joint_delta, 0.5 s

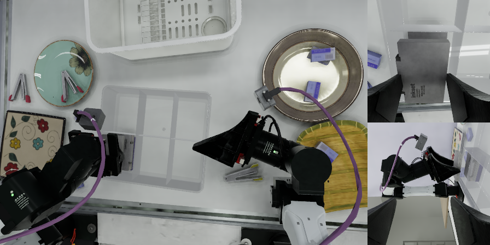R joints 0 85 23 62 -68 91, 268 -133 190, 36 93 0, -2 1 -100, 79. L joints -44 84 61 -50 -14 -37, 227 123 90, 37 -2 -93, -8 -100 -1, 60. Camera 298 -197 707, 2 20 -98, 1 -98 -20

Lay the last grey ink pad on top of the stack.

R500500500500500500501 L496522453564495494487
